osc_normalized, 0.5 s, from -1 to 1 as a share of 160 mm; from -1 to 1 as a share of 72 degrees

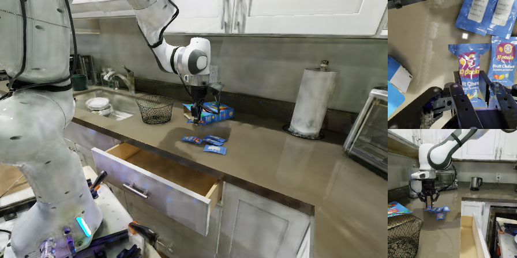R 561 66 75, -1 0 -100, -88 -48 1, 27. Camera -19 -499 430, 63 64 -44, 72 -70 2

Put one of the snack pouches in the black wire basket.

[-0.126, 0.697, 0.396, 0.000, 0.000, 0.000, 1.00]
